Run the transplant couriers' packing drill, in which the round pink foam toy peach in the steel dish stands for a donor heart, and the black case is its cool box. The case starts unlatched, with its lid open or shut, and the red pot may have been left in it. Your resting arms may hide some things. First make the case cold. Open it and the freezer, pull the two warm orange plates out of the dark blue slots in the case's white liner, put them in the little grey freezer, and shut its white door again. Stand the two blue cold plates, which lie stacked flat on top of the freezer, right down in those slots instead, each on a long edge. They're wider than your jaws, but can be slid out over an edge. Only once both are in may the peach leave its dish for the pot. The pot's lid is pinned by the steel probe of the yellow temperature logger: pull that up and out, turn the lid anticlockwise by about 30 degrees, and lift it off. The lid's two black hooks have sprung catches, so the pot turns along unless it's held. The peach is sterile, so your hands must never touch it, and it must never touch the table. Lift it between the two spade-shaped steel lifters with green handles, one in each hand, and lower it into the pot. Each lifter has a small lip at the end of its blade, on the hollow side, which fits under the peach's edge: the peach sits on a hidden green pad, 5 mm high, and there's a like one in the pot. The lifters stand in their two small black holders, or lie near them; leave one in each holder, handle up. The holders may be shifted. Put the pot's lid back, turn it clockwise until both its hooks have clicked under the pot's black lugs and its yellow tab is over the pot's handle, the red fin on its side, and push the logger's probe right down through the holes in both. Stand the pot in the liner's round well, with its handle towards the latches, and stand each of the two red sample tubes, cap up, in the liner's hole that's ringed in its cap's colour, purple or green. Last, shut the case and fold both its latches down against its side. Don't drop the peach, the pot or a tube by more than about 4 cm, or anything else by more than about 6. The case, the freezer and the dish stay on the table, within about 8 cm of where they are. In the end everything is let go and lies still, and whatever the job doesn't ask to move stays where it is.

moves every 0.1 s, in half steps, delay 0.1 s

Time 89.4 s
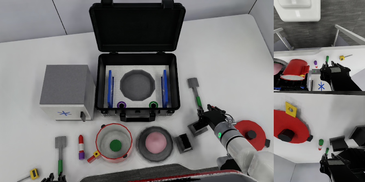C565 R559697324488567573401500484027e598614228 L438697267492579561401500487023e447603172

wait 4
R494512513 L499514512
R489526527 L500530522
R482526532 L497532530
R481524528 L497528530
R485520525 L497524526
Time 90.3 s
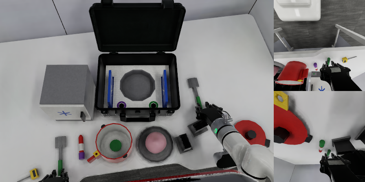C565 R558702329489567573401501484027e594616232 L438702270492580560401500487023e447606176

R486518521 L498522520
R489510513500500502473 L498512514502498500477
R491504507500500502473 L499504508502498500477
R496500504500500502486 L500502504500500500487e487502505
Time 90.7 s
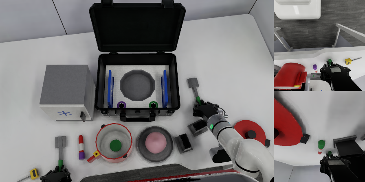C565 R557705332488567573401500484014e590617235 L438706274492579561401500487013e447609180

R498500500500500500488 L496502502500500500487e484500502
R498482500500500500488 L496484500500502502487
R500464500500500500488 L498464498
R506442501500504504490e554472518 L500444498500500498490
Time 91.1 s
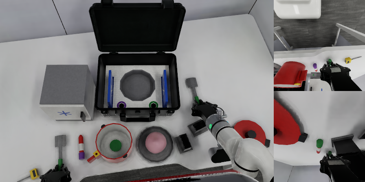C565 R555703332488568573401500484014e592616236 L438703274492579561401500486014e445609179

R508430499497508506490e558468520 L502436496499498494490
R505430489487524523490 L527434493497488472490
R497440472478540540490 L551434492496480449490
R488446458471544547490 L561434491493478439490e405464500
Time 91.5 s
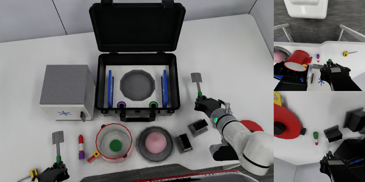C565 R555690330488571570401486497014e601611239 L443690274500580560403515479014e438604175

R487452452466546549490 L563434495489478436490e402462509
R485452450461546546490 L565434495485482436490
R480450445459544546490 L564432499485480434490
R474444445457540544490 L568432505481482436490
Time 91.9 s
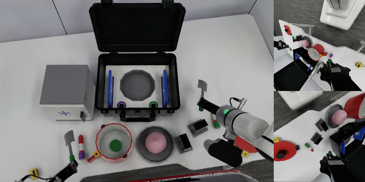C565 R552679320483582554417458538014e606608240 L457676273530578555427555461014e420597178

R474446441451538541490 L569432512479484435490
R470446442447532538490 L574434520477488437490
R468450442446528536490 L570444524471488438490
R468460446440526534490 L571450528464492440490
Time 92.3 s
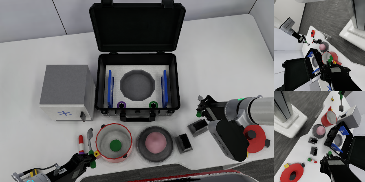C565 R546668309468590529448458574014e608604247 L473663275559566547464574442014e408593188

R467468448436524533490 L569460528458494443490
R458482457440522538490 L569466530454494447490
R452498461443522540490 L567472530449496450490
R451522470458522536490 L561486531442498457490
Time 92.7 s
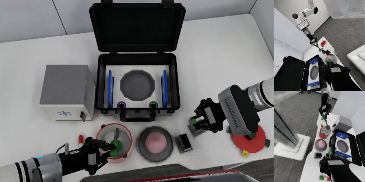C565 R539663299447585497471485594013e606602254 L487656279581550532496558418014e405599204

R454538483472520531490 L559496531440498463490
R467538490483516522490 L555524532444494482490
R479528494489512513490 L549548534448490498490
R488512497493506507490 L531558532464490512490
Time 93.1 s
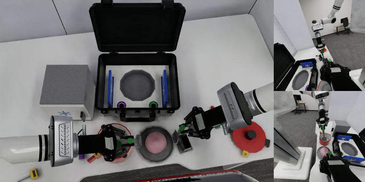C565 R532669295432572490484498599013e602607253 L499659285589543516510516402014e409604224

R496504500 L515560528478492520490
L506546523486494519490
L502532518493496513490
R498496502 L501514510497498506490e511506509
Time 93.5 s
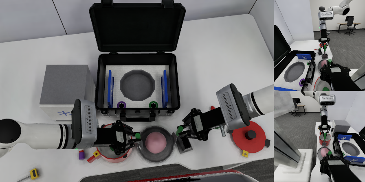C565 R531671295430571489485500599013e600607253 L502669290582556512514501401014e412604235

R498498502 L500504504e508506499
hold
hold
hold
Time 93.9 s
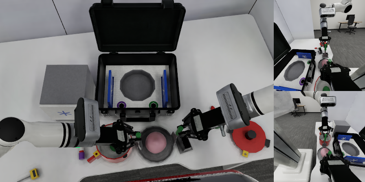C565 R531671295430571489485500599013e600608253 L502671291581557512515500401014e414605236

hold
R494512501 L506514503
R488528501 L510528503
R486536496500502502490 L514534504502500502490
R486536496 L516532504
R489532495 L514528502
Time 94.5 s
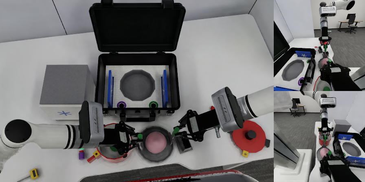C565 R529676295429570490486499599013e598609253 L503676291581558513515501401014e417607236

R489528495 L514524504
R484514498 L516512504
R482504496 L519500506
R484500498 L518498504
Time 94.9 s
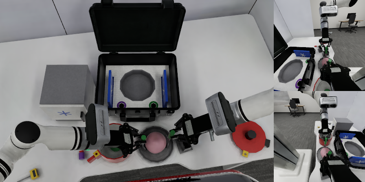C565 R526680295429570490486500599013e595611252 L506680291581558513515501401014e420609237

R486500496 L514498504
R490500497 L510498503
R494500497 L506498503
R496484498 L504484502
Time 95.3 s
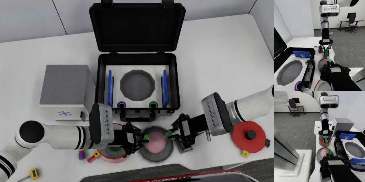C565 R524680295429570491486499599013e595611252 L508681292580558513515501401014e421609238

R498470498 L504470502
R500458498 L502456502
R502452498 L502450502
R500436498 L500436502e476484495
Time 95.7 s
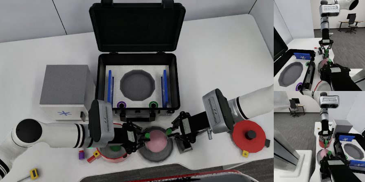C565 R524674295429570490486500599013e596610252 L508674291580558513515500401014e418607238

R500422498 L500422502e472480499
R486424496 L484422502
R470430497 L468430502
R438458495 L437460501
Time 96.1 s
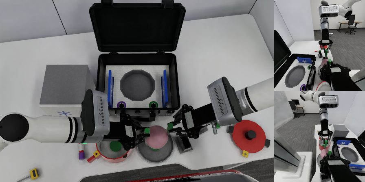C565 R522660294429570491487501599013e599608253 L507660291581558512515500401014e411602237

R414484497e452518519 L415486501
R402494495e438522519 L404500497
R398494495 L403500499e481490468
R408496494 L414500499e487494474
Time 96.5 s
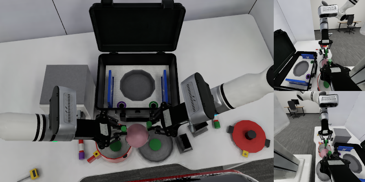C565 R506657294430570490487500599013e591610258 L490656291581558512514502401014e405598232

R420494497 L426498498
R442496498 L448496498
R458496497 L462498500
R478498498e501494512 L482498500
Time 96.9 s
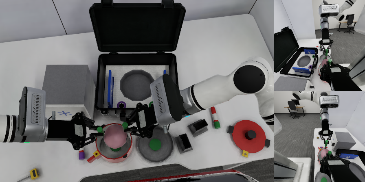C565 R492656293429570490486500599013e583611261 L476656290580558513515501401014e403596229

R490498499e509492509 L494498501
R499496506 L502496502
R500496504 L502496502
L500496502
